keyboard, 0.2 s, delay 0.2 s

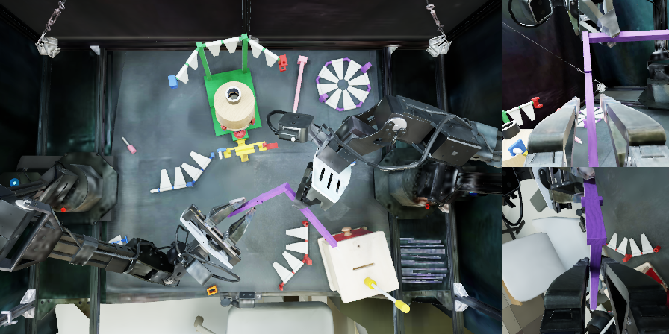R 98 529 -14, -46 72 -52, 40 69 61, 9. L 5 590 -27, 76 -25 60, 65 26 -71, 21. Camera 857, 2 100 9, 100 -2 0

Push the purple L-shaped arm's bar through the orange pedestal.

R> x9 L> a9 f3 s7
